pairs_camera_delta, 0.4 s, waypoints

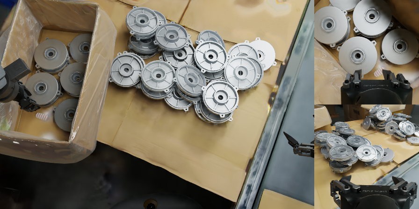R 412 56 996, -40 -54 74, 88 -46 13, 102. L -398 -12 1106, 7 18 98, 60 78 -19, 53. Camera 1140, 0 -28 -96

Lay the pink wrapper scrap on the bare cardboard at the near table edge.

L: position x=+0 y=+30 z=+6 rotation rx=+1.1 ry=-4.2 rz=-24.9 grip=+1
